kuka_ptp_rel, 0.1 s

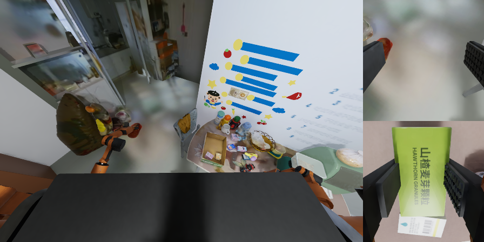R joints 97 -48 -81 -38 46 63 -1, 206 -732 59, 1 0 -100, -66 -75 -1, 37. L joints -83 -87 106 -117 14 62 -18, 562 398 362, 76 1 -65, 0 -100 -2, 73. Torso joints 239. Base. Camera 58 -1 1059, 62 -1 -78, -1 -100 0

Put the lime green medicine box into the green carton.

R: PTP_REL {A1 -0.52, A2 0.14, A3 0.01, A4 -1.82, A5 -0.07, A6 1.16, A7 0.99}
R: GRIP(30.7)
